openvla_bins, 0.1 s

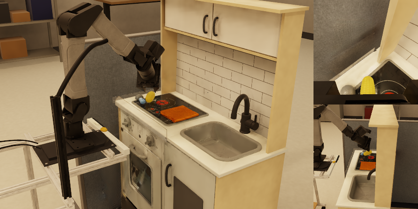R -28 -57 1491, 12 23 97, 99 5 -13, 39. Camera 560, -1 -93 -38

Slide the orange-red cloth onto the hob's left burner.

134 129 118 123 144 136 132
